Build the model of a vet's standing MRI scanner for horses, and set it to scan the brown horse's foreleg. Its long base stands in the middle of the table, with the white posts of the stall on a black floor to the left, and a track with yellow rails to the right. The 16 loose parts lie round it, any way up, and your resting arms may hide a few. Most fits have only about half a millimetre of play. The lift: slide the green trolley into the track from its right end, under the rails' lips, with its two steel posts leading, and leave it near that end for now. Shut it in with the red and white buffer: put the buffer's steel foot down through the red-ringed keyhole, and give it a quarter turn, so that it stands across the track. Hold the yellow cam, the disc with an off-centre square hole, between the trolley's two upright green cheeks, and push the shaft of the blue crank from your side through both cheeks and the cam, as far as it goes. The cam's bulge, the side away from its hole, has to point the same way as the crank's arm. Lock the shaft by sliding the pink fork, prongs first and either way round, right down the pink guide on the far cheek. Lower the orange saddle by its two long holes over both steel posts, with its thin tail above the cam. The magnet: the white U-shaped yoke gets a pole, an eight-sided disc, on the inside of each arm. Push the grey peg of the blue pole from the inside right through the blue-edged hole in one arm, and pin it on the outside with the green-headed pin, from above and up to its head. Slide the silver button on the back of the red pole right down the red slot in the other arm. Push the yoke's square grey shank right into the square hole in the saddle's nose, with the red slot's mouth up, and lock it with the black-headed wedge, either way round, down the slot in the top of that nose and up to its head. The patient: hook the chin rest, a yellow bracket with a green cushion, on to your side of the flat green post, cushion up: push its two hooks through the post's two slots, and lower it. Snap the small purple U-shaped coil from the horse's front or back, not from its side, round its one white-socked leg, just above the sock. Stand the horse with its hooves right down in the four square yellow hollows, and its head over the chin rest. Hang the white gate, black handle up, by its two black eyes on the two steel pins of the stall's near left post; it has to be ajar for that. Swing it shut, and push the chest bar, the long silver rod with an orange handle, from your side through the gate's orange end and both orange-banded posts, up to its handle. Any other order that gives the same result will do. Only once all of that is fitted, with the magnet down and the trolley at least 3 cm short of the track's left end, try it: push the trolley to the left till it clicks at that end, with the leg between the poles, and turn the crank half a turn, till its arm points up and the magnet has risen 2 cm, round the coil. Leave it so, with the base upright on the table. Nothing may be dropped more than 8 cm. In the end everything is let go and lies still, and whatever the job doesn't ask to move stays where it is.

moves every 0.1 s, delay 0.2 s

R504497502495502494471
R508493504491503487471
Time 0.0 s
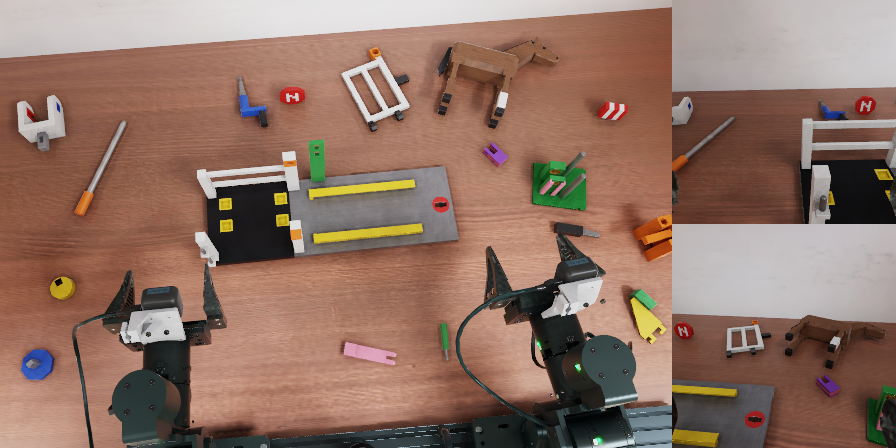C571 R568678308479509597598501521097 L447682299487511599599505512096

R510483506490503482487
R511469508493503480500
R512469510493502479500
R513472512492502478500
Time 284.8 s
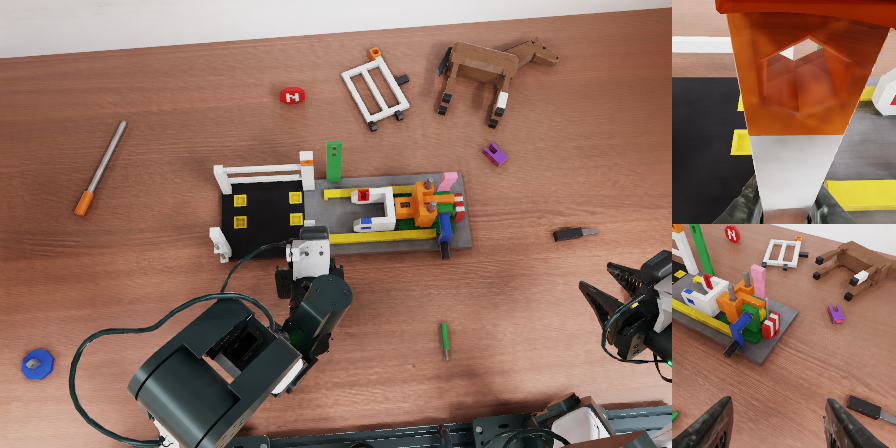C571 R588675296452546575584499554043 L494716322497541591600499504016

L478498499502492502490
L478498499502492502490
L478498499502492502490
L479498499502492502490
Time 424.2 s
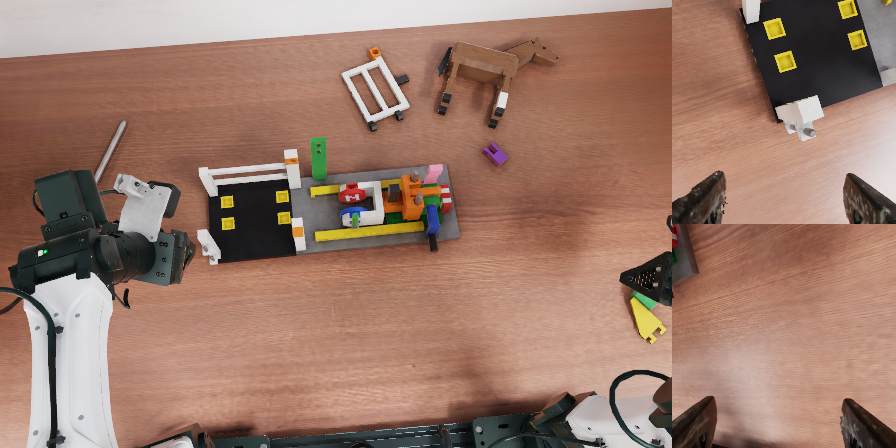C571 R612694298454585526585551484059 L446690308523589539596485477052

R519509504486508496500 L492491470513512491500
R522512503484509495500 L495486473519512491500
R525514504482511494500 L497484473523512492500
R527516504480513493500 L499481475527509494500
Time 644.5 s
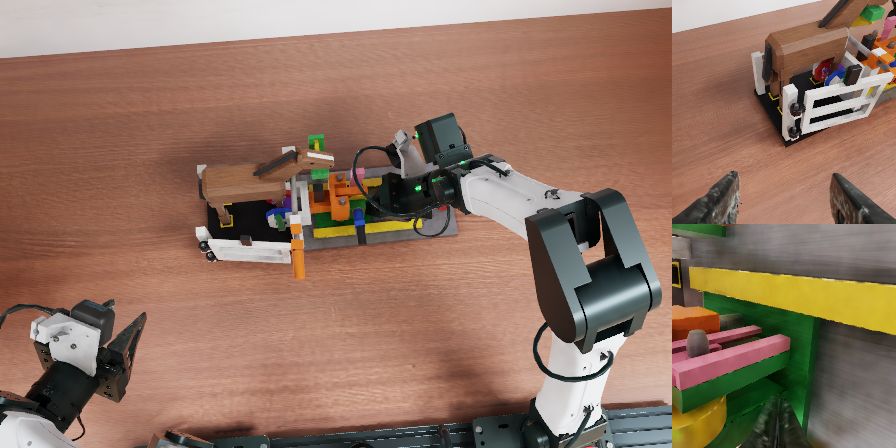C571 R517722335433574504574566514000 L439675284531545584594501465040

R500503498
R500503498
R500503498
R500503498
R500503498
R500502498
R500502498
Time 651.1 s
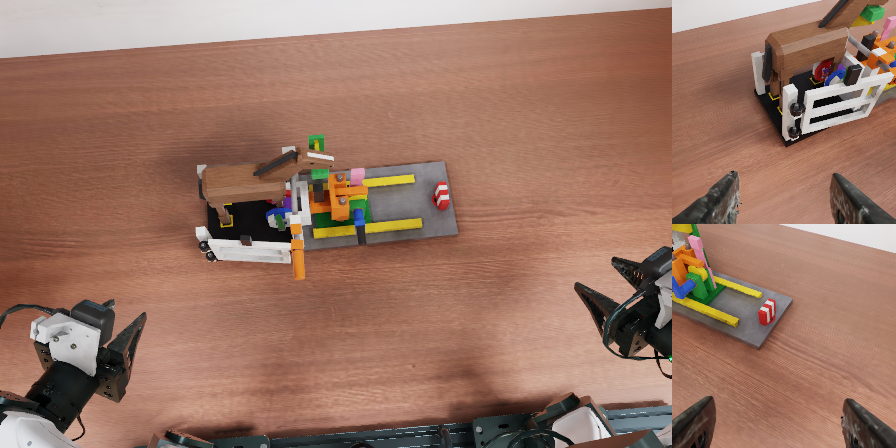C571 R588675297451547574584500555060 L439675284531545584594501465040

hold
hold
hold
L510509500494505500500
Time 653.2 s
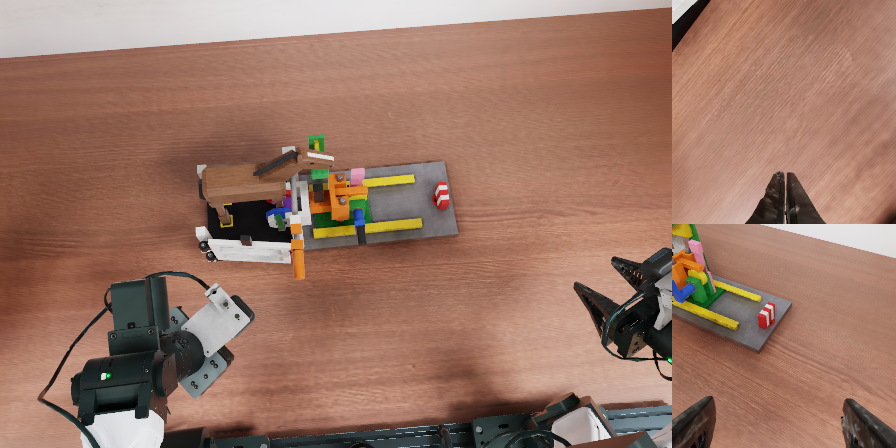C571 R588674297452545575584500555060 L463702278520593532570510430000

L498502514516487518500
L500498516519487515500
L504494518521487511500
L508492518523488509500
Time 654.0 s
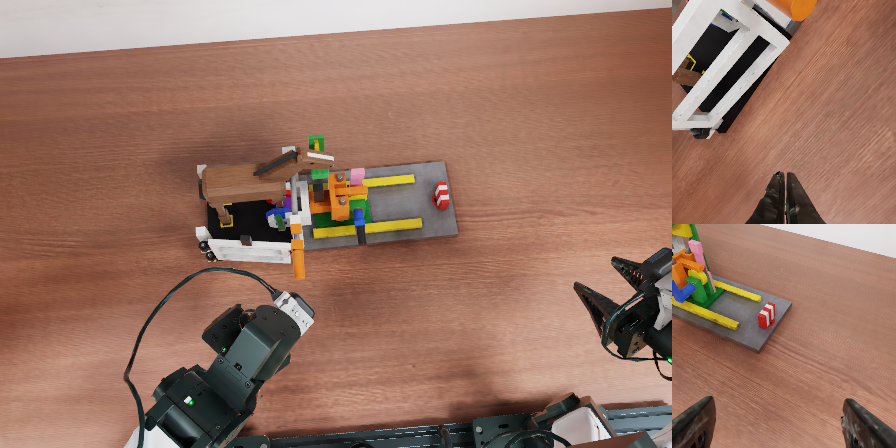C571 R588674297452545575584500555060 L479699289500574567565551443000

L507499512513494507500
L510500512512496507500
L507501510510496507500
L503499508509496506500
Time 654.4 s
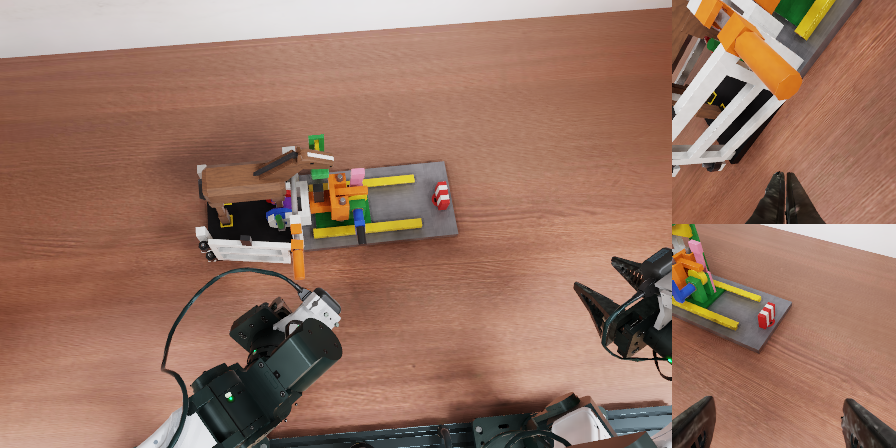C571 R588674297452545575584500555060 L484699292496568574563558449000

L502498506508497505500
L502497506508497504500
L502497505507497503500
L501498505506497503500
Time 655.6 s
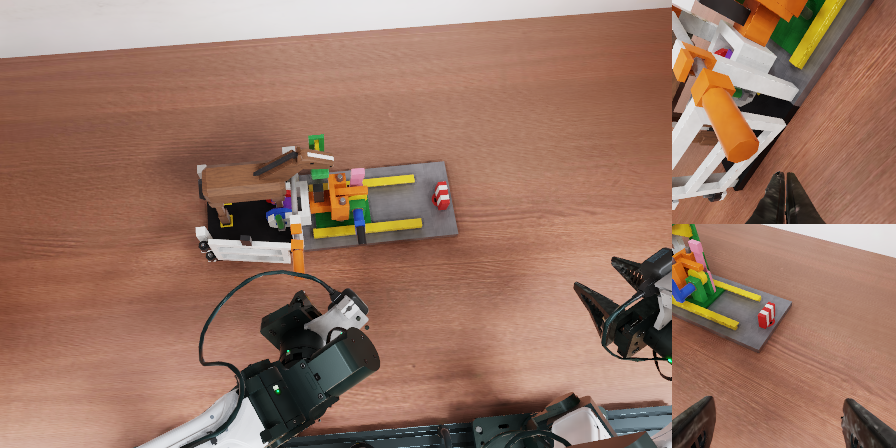C571 R588674297452546575584500555060 L491701295493560580557568454000

L498495503504497500500
L499496502503498500500
L500497501
hold
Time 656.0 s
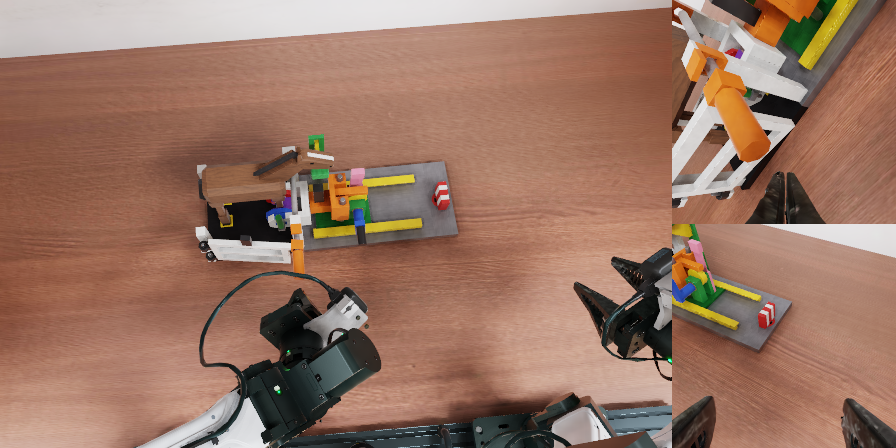C571 R588674297452546575584500555060 L491700295491558581557570457000

hold
hold
hold
L499499506
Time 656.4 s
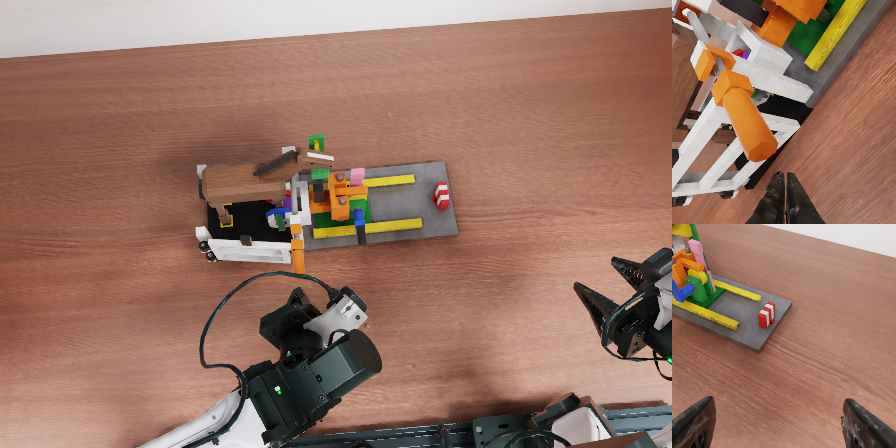C571 R588674297452546575584500555060 L490700296490556582557571459000

L498499511
L497500510499500501500
L497503506498501502500
L499502503
L499501504
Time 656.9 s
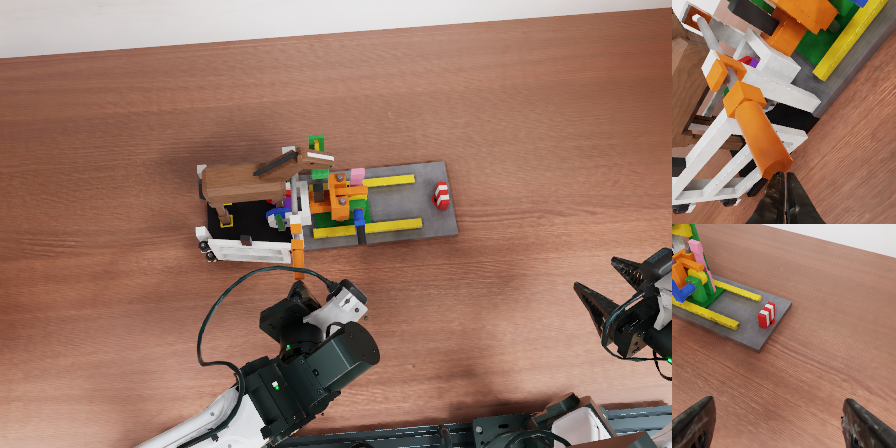C571 R588674297452546575584500555060 L490699298490555583560570461000

L499501506
L499501508
L499502509
L500502508
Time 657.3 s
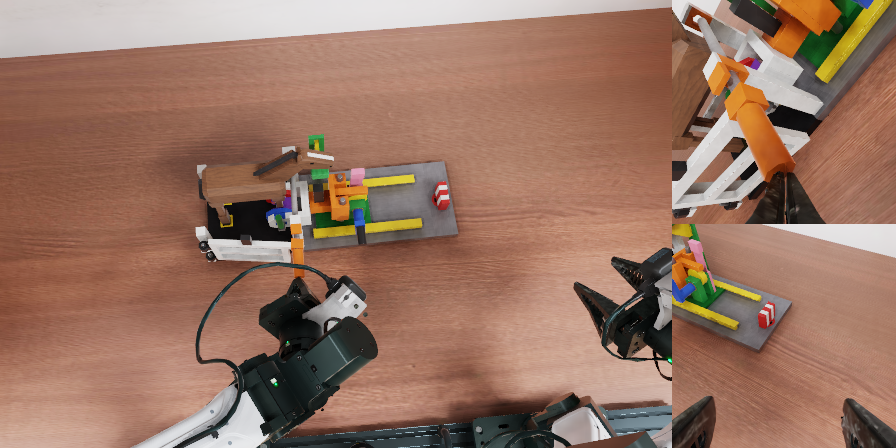C571 R588674297452546575584500555060 L490699299490555583560570461000

L500502507498502502500
L501501505
L501500504
L501500502
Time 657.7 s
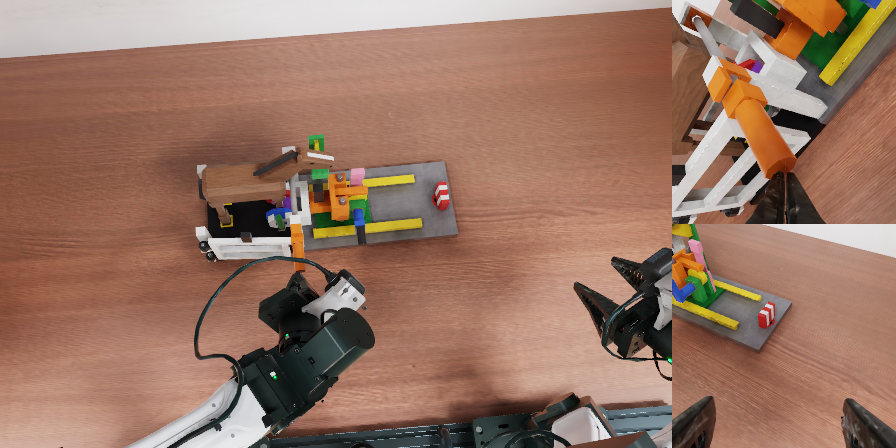C571 R588674297452546575584500555060 L490699301490555583559570461000

hold
L501501501
L501501501498502501500
hold
hold
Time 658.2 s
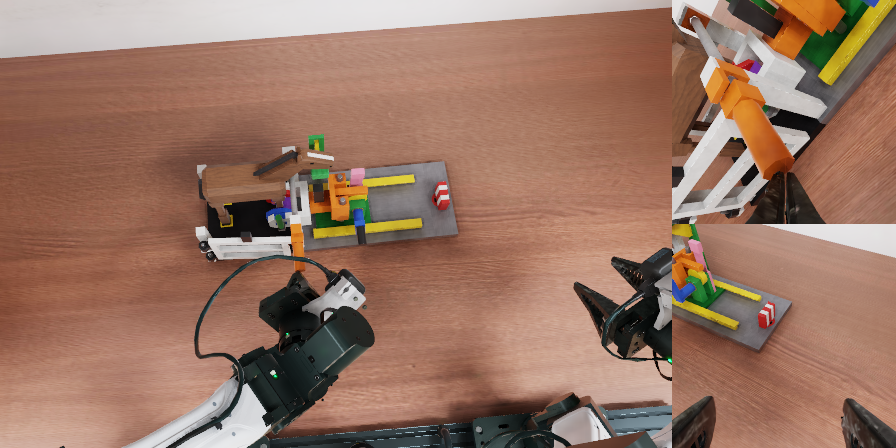C571 R588674297452546575584500555060 L490700301490556582559570460000

hold
hold
hold
hold
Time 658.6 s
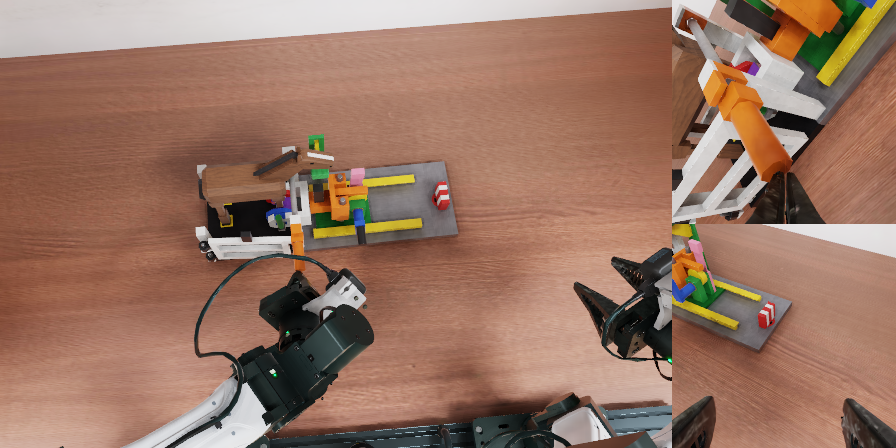C571 R588674297452546575584500555060 L490700302491556582558570459000

hold
hold
L499500503
L500499507501499499500
L500499506
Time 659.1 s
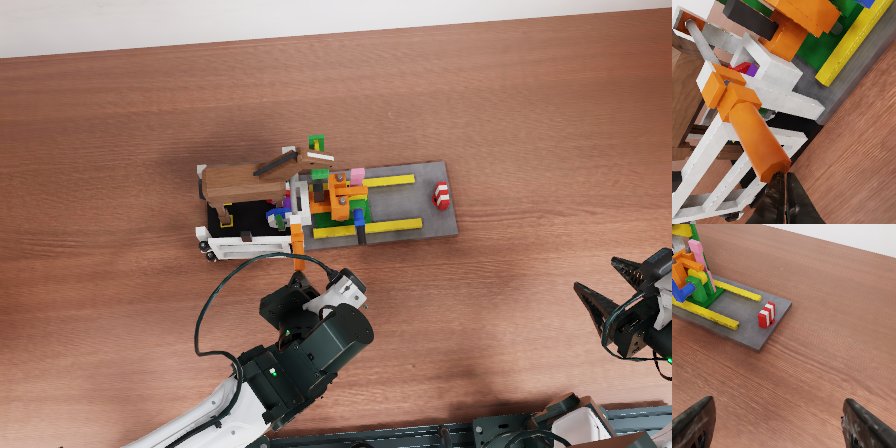C571 R588674297452546575584500555060 L490700302491557582558570458000

L501497504
L501496503
L502496505
L501497507
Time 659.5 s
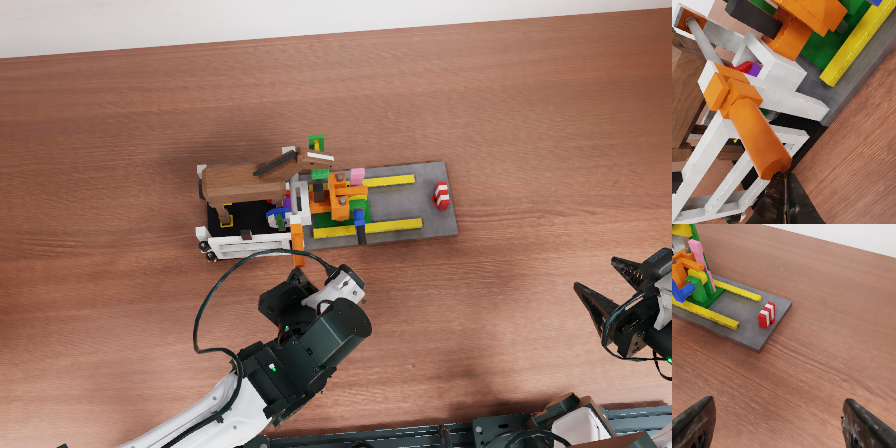C571 R588674297452546575584500555060 L490700303490557582558570458000

L501498507
L501498506502500500500
L501498505
L500497504
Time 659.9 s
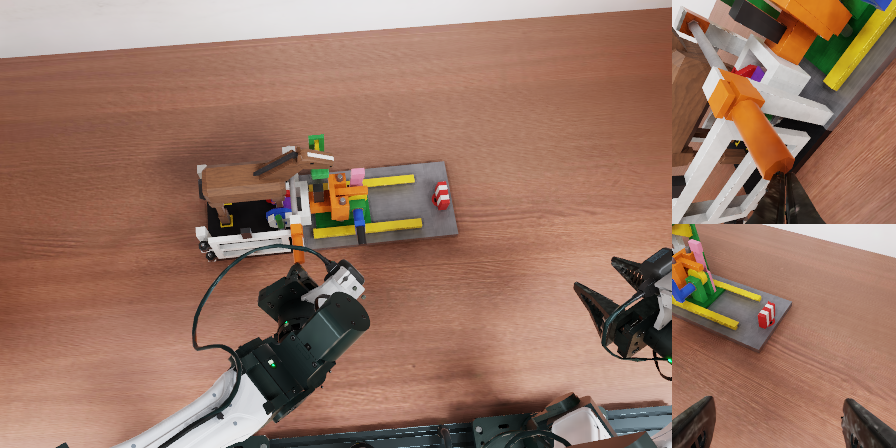C571 R588674297452546575584500555060 L490700305490557582558570458000

L500498504
L500498503501499499500
L500499502
L500499502
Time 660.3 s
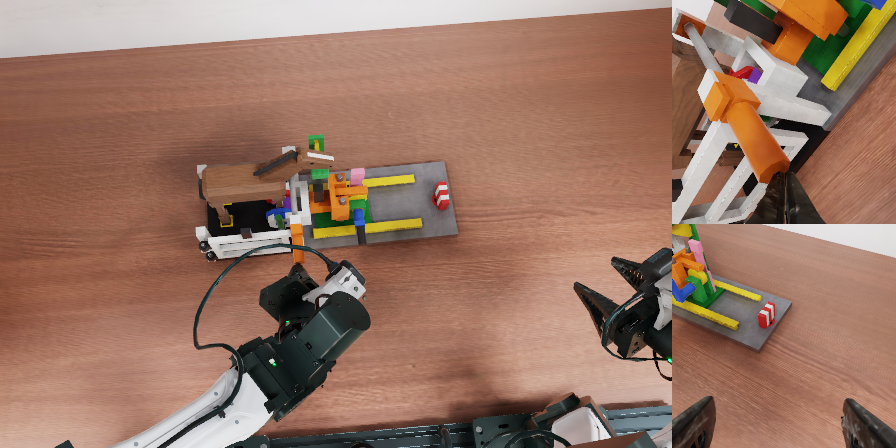C571 R588674297452546575584500555060 L490700305491557581557570457000

hold
L500499502
L500498502
L500498502
L500498502
L499498502
L499498501
L499498501
L499498501
L499498501
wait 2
L499499501
L501500495500500500500
L502502488499501500500
L503502483
L502502480
L502496475
L501491472500499498500
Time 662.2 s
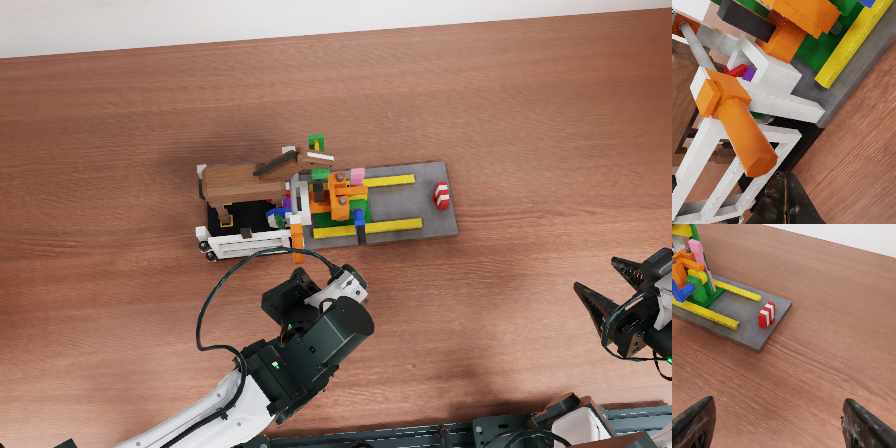C571 R588674297452546575584500555060 L491701303491558581556570457000

L506487485500493490531
L512486501501488483531
L516490507500485480518
L515497507497485481500
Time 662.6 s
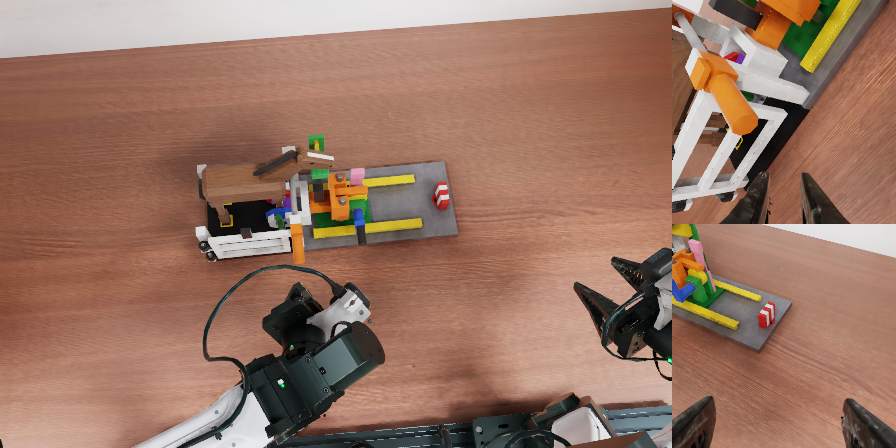C571 R588674297452546575584500555060 L492698297490559580559568457022

L515500506496485481500
L516501507496485480500
L516503507496485480500
L516505507495485481500
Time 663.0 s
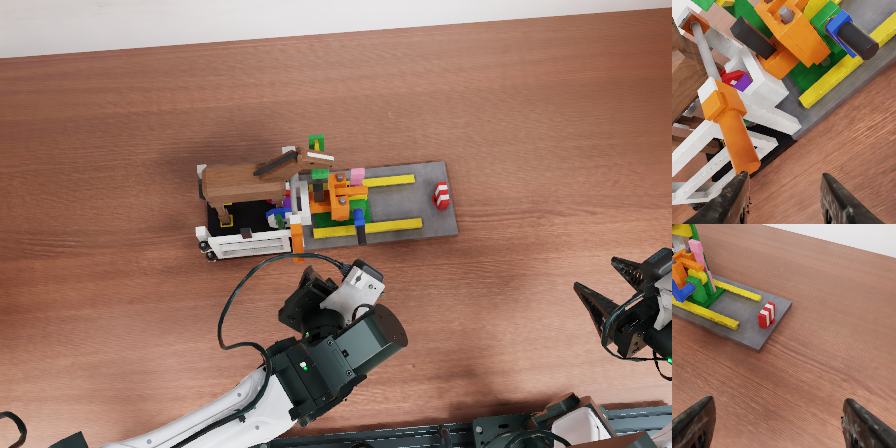C571 R588674297452546575584500555060 L498695301490560580577555468031

L516506507495485481500
L517507507495484481500
L516509507495484481500
L516510507495484481500
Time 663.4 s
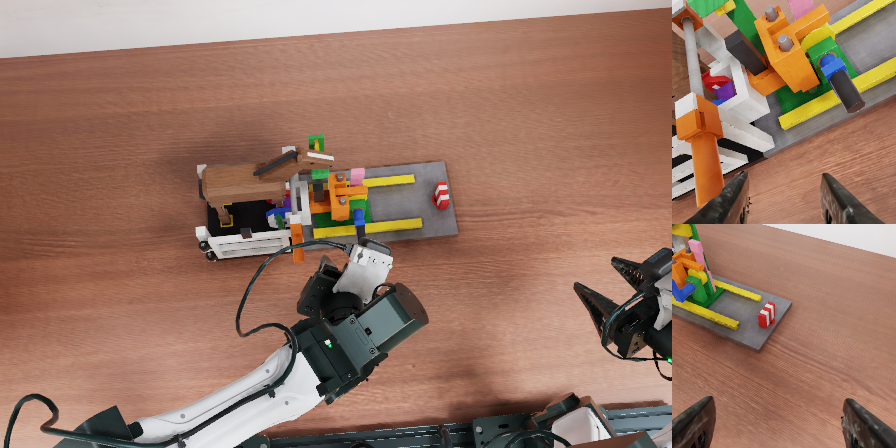C571 R588674297452546575584500555060 L505695306490563577592536483031

L514511507495485482500
L513510505495487484500
L511510503495489487500
L507508500496492491500
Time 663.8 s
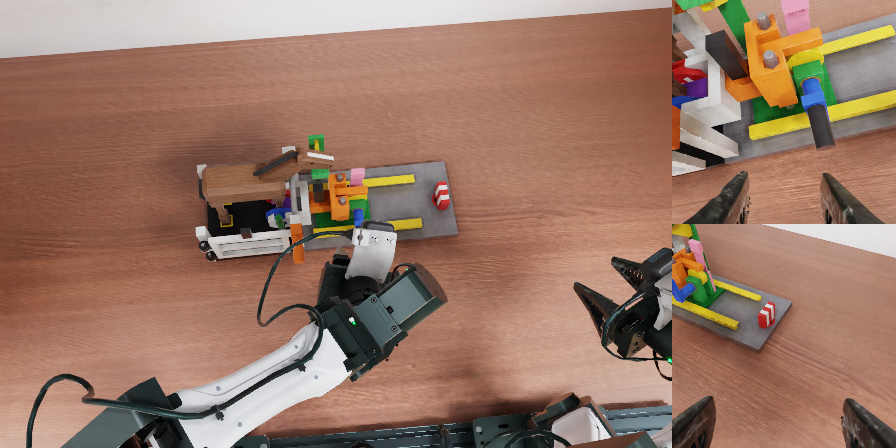C571 R588674297452546575584500555060 L509697310490566575598520496031

L505508499496494493500
L503508499496494494500
L504509500496494494500
L505509500496494494500
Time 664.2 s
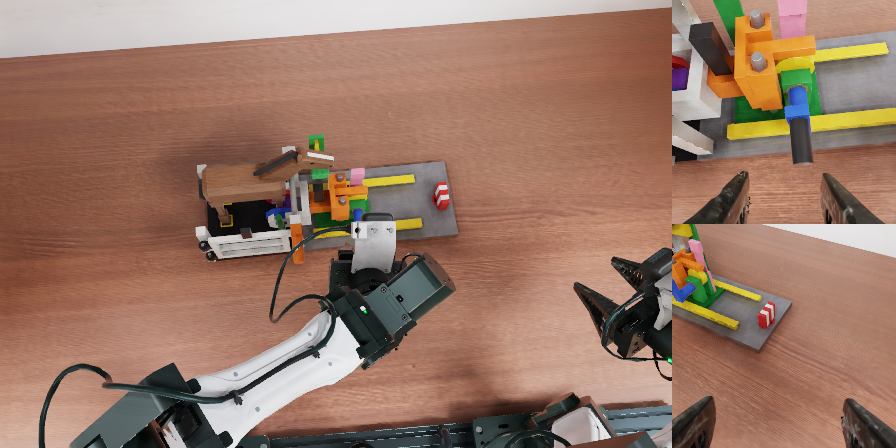C571 R588674297452546575584500555060 L512698312490568573599509504031

L506509499496494495500
L505508498496496496500
L502507497496498498500
L499506495496499499500
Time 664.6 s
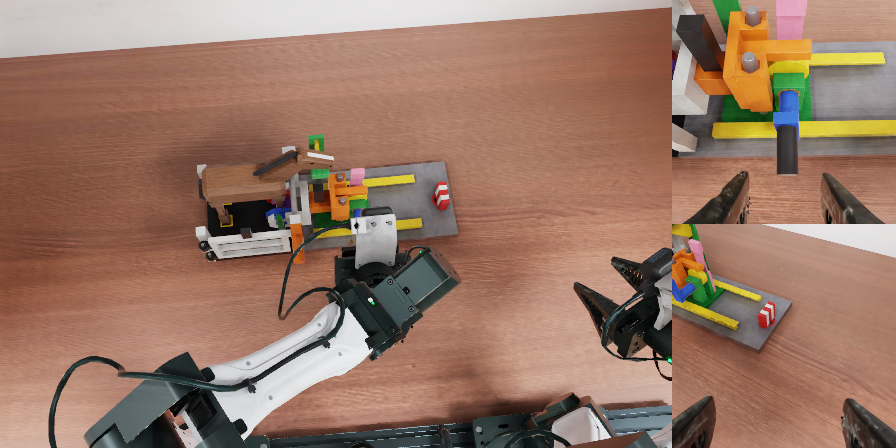C571 R588674297452546575584500555060 L514699314490569572599503511031

L499505495497500500500
L499505495497500501500
L499505495497500501500
L499504495497500501500
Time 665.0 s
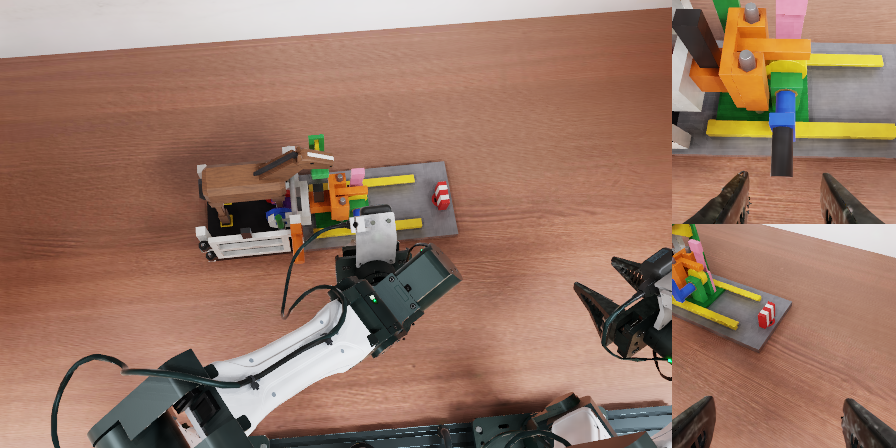C571 R588674297452546575584500555060 L514700314490570571599501513031

L501503497
L501502498
L501501499
hold
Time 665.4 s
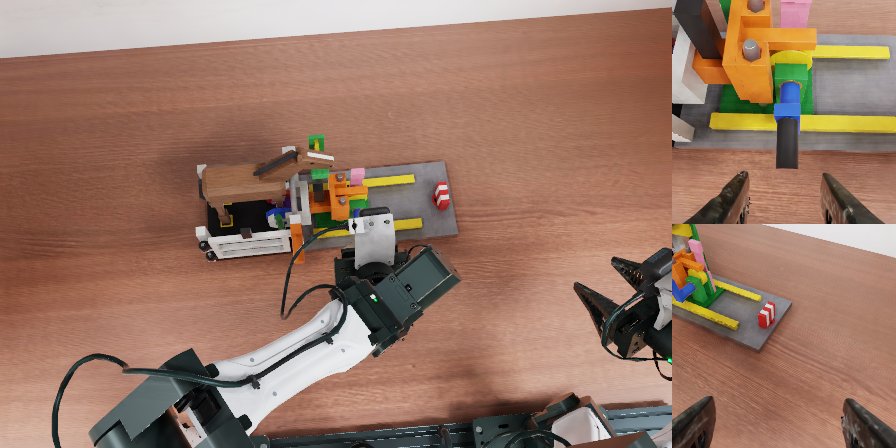C571 R588674297452546575584500555060 L514701313490571570599501513031

hold
hold
hold
L500506506
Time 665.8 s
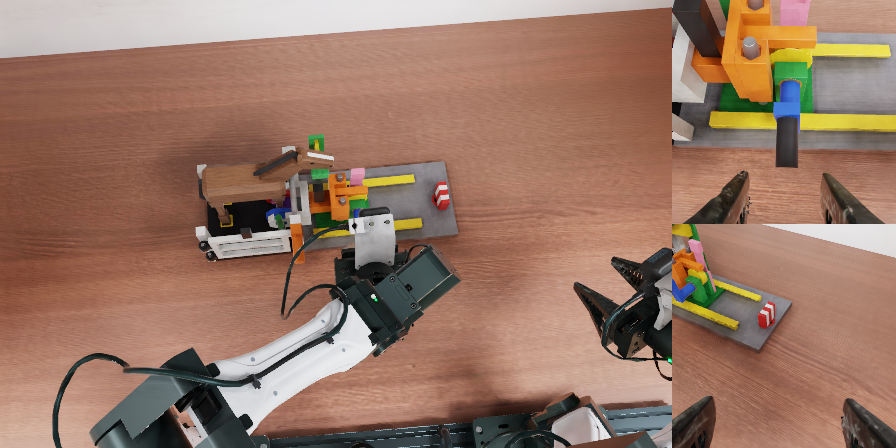C571 R588674297452546575584500555060 L514701313490571569599501513031

L499511511
L500511511
L497511510
L497510510
L497509508
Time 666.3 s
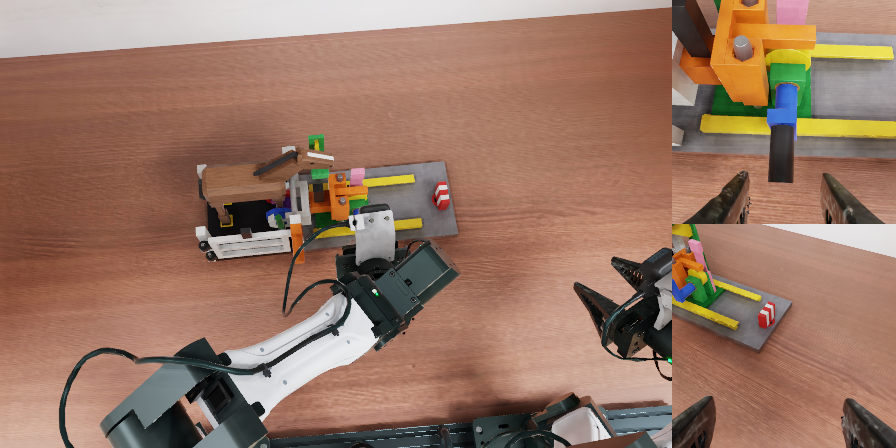C571 R588674297452546575584500555060 L515704316490571569599500514031

L496509507500502502500
L496509506500502502500
L495510506499502503500
L493512505499502504500
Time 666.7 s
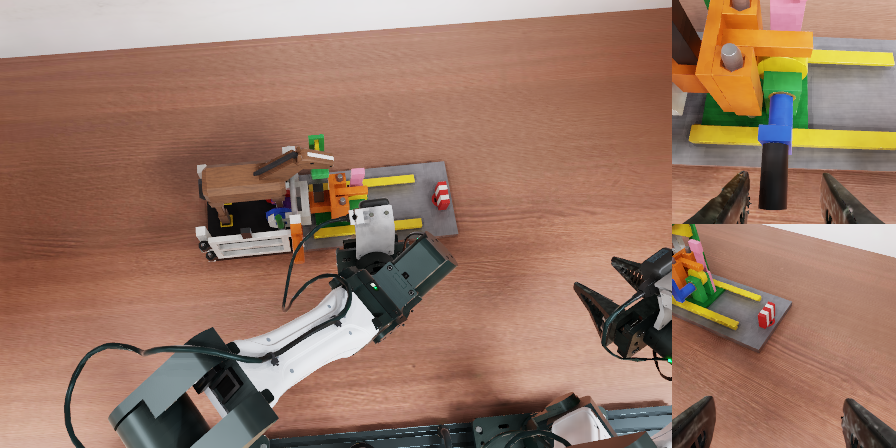C571 R588674297452546575584500555060 L515705319491571570599499514031

L494512505499502503500
L495509503499502503500
L494509500499501503500
L494507499499501503500
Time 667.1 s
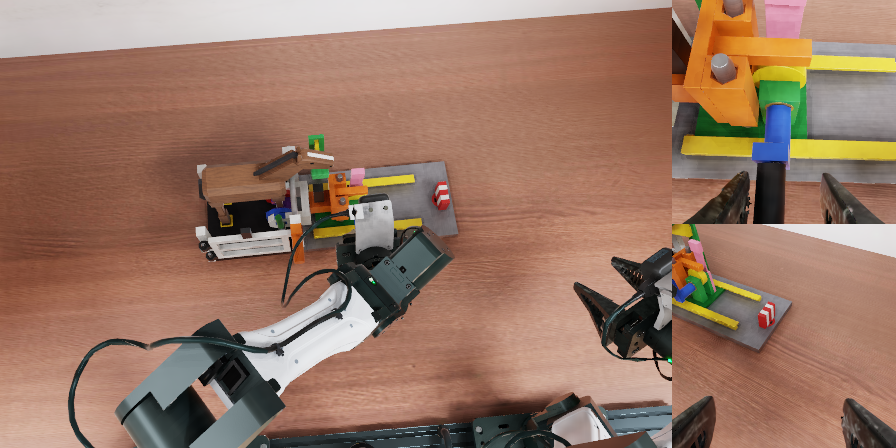C571 R588674297452546575584500555060 L515707321491571570599499514031

L495506499
L495505499
L495505499
L495505499
L495505498
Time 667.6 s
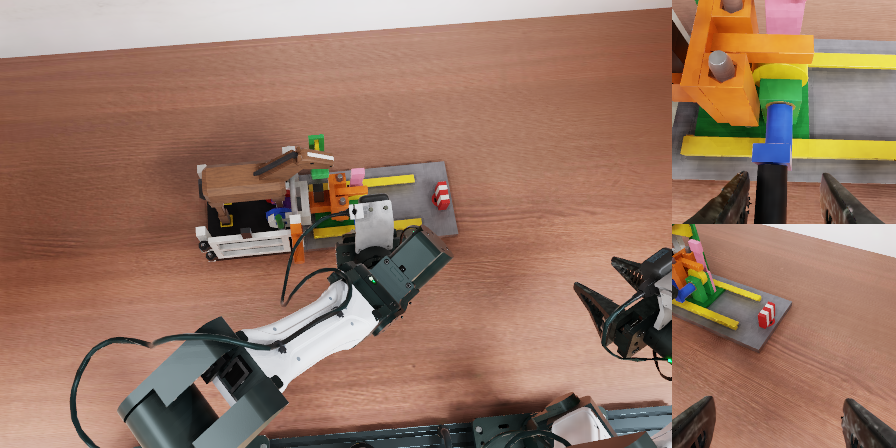C571 R588674297452546575584500555060 L515708321491571570599500513031

L496504498499500501488
L497502499500500501488
L499501500500500500494
hold
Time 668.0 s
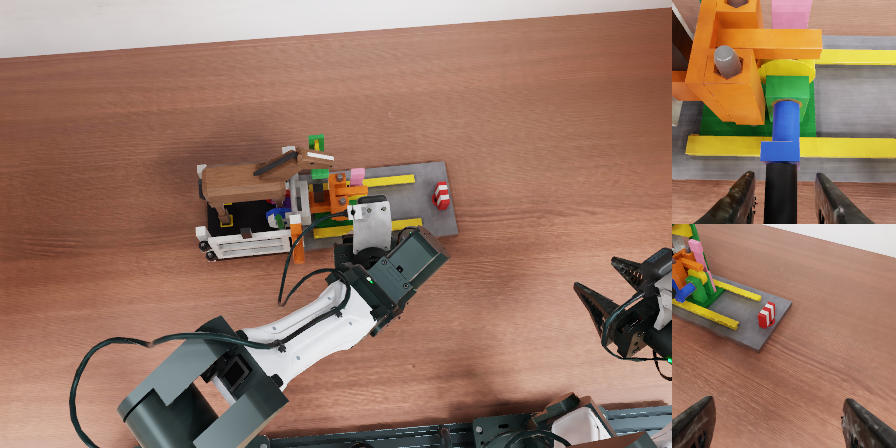C571 R588674297452546575584500555060 L514709321490571570599502513023

hold
hold
L500500500500500500481
L500500500500500500481
L500500500500500500489
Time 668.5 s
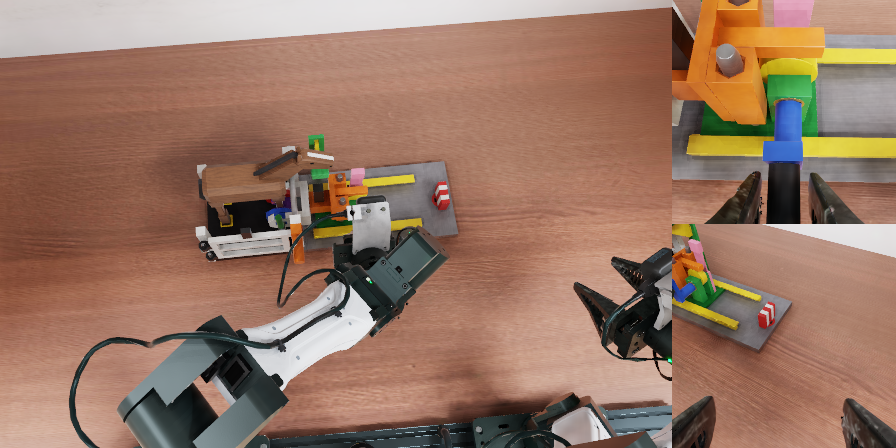C571 R588674297452546575584500555060 L513709321490571570599502513016

L500500500500500500489
L500500500500500500489
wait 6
L496501499
L492502499
L488504498
L484506498
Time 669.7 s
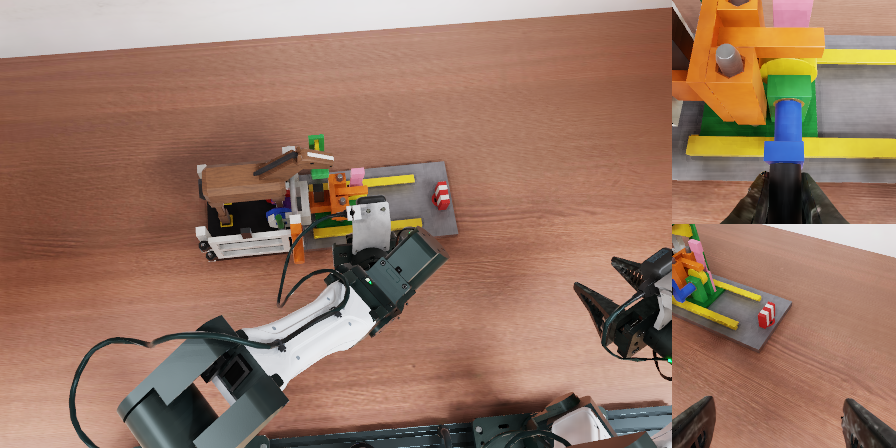C571 R588674297452546575584500555060 L513709321490571570599501512012

L483509498
L485510498
L493509499
L496508499
